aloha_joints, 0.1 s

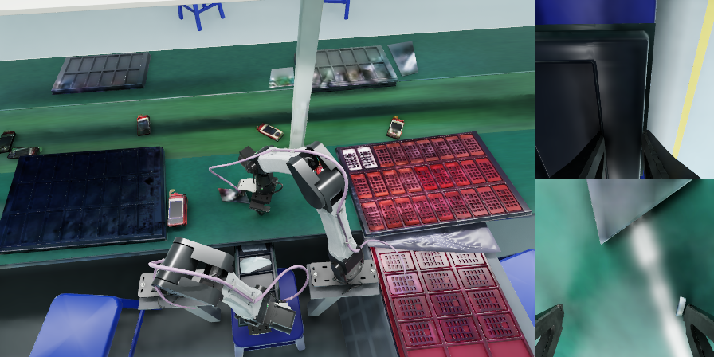R joints 38 119 76 -49 -4 -35, 273 -30 17, -8 2 -100, 95 -30 -8, 90. L joints -111 114 45 -21 0 -24, -96 5 -55, 0 0 -100, -100 -5 0, 26. Camera -197 -23 938, 53 -2 -85, -6 -100 -1
[-1.940, 1.995, 0.788, -0.364, -0.003, -0.420, 0.29, 0.669, 2.079, 1.323, -0.862, -0.064, -0.603, 1.00]

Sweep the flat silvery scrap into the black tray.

[-1.940, 1.995, 0.788, -0.364, -0.003, -0.420, 0.00, 0.709, 2.055, 1.280, -0.896, -0.125, -0.576, 1.00]
